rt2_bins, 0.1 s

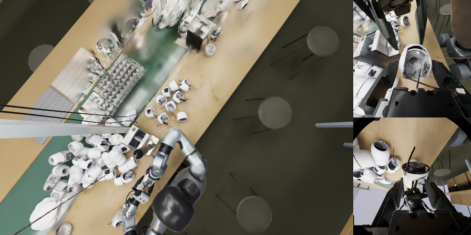R 155 79 183, 2 60 -80, -100 -5 -7, 46. L 149 117 159, 7 -84 -53, -96 9 -27, 67. Camera 202 -209 997, 5 -7 -100, -79 -61 0

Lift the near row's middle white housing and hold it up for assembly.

0 128 132 131 116 127 129 255 128 128 128 127 143 137 173
